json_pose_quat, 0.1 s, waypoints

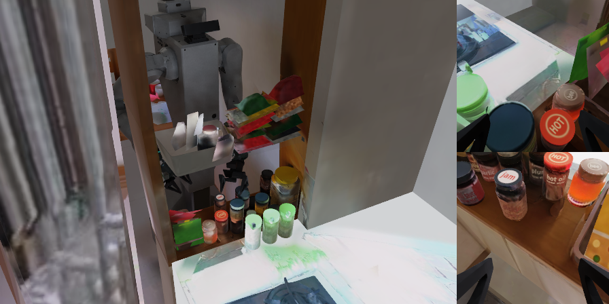R 299 -188 129, 72 42 -55, 50 -87 -1, 82. L 526 -58 216, 67 -61 -43, -70 -71 -6, 84. Camera 1735 -724 1374, -73 39 -56, 48 88 0
{"right": {"position": [0.299, -0.188, 0.129], "rotation": [0.127, -0.851, -0.225, -0.458], "gripper": 0.082}, "left": {"position": [0.526, -0.058, 0.216], "rotation": [0.178, 0.776, -0.333, 0.505], "gripper": 0.084}}

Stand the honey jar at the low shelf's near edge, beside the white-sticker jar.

{"right": {"position": [0.298, -0.188, 0.129], "rotation": [0.122, -0.852, -0.223, -0.457], "gripper": 0.085}, "left": {"position": [0.539, -0.098, 0.207], "rotation": [0.197, 0.752, -0.427, 0.461], "gripper": 0.085}}
